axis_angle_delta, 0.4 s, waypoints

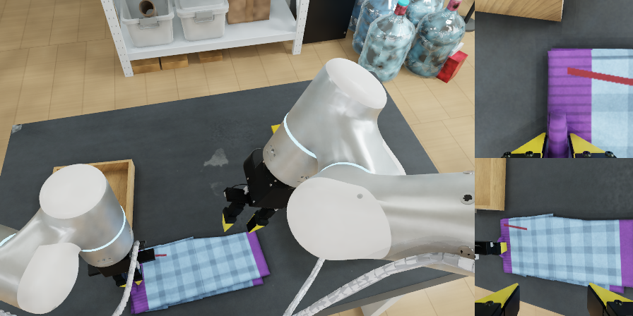R 483 20 192, 0 50 -87, 1 -87 -50, 50. L 476 266 19, 1 -1 -100, 7 -100 1, 12. Camera 166 82 862, 58 -11 -81, -19 -98 0

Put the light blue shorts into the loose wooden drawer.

right position: 0.0 0.0 0.0; gripper: 5.0
left position: -0.5 -4.7 12.9; rotation: 0.02 0.05 1.00 14.1; gripper: 0.0
